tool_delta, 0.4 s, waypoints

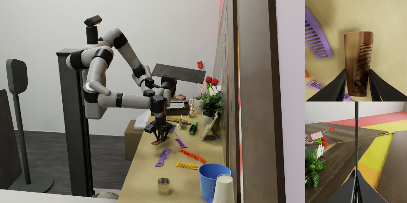R 97 445 1552, 32 -22 92, 5 -97 -25, 2. L 44 800 1612, 2 100 -1, -75 2 66, 35. Camera 841, 0 34 94, 100 0 0

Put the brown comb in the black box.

R500500500500500500498 L502504500498500500495
